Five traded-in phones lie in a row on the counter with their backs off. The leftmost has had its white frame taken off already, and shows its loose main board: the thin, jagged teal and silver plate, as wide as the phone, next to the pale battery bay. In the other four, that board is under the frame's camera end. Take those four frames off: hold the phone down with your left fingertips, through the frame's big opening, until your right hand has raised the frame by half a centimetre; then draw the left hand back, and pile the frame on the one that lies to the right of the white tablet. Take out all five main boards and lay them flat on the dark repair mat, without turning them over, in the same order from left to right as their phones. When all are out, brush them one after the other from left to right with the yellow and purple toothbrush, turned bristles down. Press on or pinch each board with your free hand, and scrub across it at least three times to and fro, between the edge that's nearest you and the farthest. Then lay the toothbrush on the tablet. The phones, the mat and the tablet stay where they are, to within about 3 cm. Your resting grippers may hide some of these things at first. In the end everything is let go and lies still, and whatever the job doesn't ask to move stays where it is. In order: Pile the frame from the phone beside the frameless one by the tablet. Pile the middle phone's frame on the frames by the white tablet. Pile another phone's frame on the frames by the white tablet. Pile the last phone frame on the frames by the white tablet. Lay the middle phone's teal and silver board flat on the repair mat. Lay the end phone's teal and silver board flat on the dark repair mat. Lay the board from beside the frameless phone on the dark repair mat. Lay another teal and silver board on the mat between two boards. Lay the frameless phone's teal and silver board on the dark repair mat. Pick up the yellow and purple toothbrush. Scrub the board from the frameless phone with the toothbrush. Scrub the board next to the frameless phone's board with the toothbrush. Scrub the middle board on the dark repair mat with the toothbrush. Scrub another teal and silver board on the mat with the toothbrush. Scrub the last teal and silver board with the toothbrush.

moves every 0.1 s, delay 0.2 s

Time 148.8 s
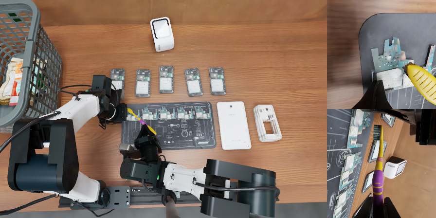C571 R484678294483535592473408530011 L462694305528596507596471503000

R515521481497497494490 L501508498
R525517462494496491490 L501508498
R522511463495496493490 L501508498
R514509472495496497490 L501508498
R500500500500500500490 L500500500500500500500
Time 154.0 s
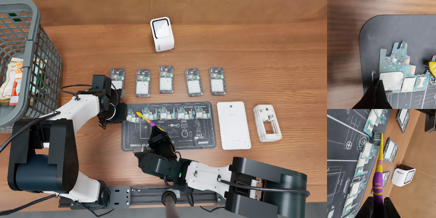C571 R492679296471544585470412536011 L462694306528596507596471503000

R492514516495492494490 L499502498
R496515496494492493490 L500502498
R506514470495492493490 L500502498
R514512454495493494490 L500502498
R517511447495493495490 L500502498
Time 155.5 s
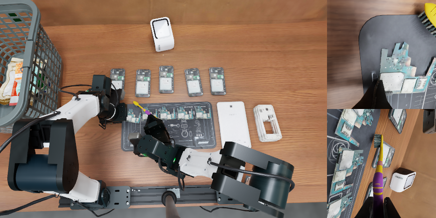C571 R489680305471545584470412537011 L462694306528596507596471503000

R521512447496494494490 L500502498
R520511449495494495490 L500502498
R516509463496496497490 L500502498
R507509492496498499490 L500502498
R500509512496497499490 L500502498
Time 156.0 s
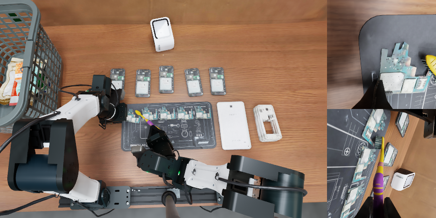C571 R492680292469545584467412535011 L462694306528596507596471503000

R492511530495497498490 L500502498
R485512542496496496490 L500502498
R487511530496495495490 L501502498
R492511512496493495490 L500502498
R496511500496493495490 L500502498
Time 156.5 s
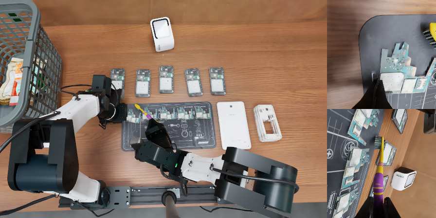C571 R489680303471545585471412537011 L462694306528596507596471503000

R497511498496494495490 L500501498
R497511498496494496490 L500502498
R497511498495494496490 L500502498
R498512498495494496490 L500502498
R497511498495494496490 L500502498
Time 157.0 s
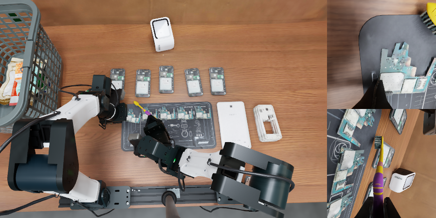C571 R489680303471545585469412536011 L462694306528596507596471503000

R498512498495494496490 L500502498
R494492501497494499490 L500502498
R491473505498494501490 L500502498
R493467498497493503490 L500489503501500500500
R496464491497492505490 L500477507
R498478483497491508490 L503479506
R501495476496490508490 L506482509504500500500
R506514478495492503490 L505492511506499500500
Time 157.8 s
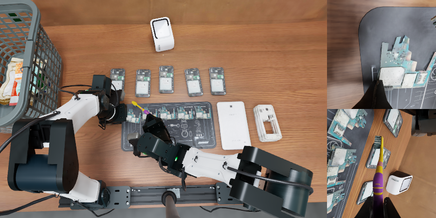C571 R487671303465546582470412537011 L462693304528596503596472504000

R506520483495494500490 L504500509505499500500
R503511491497496501490 L502504507503498500500
R503509493497497500490 L501506503
R504511493497497498491 L501506502
R504510494497497498491 L501505502
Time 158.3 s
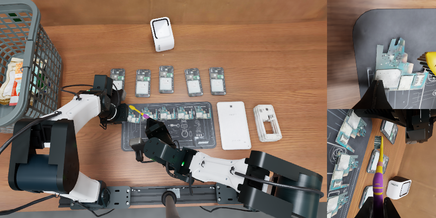C571 R488673299460546579472411537011 L463694305528596505596471502000

R504510494497497498491 L501505502
R504510494497497498491 L501505502
R504510494498497498491 L501505502
R504509494498498498491 L501505502
R503507495498498498491 L501505502
R502505496 L501505502
R502505496 L501505502
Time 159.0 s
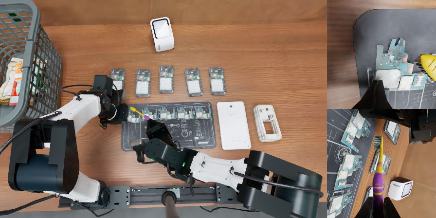C571 R489675298459547578471412538011 L463694305528596506596471502000

R502505496 L501505502
R502505496 L501505502
R502505496 L501505502
R502504497 L501505502
R501503498 L501505502
L501505502
L501505502
L501505502
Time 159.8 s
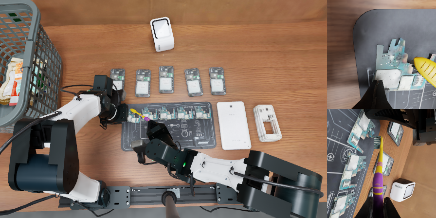C571 R489676297459548577470413539011 L463694305528596506596471502000

R499506498501499502491 L501505502
R498511497502499505490 L501505502
R499517497 L501505502
R501521498 L501505502
R510514482499499497490 L501505502
R520510464498498494490 L501505502
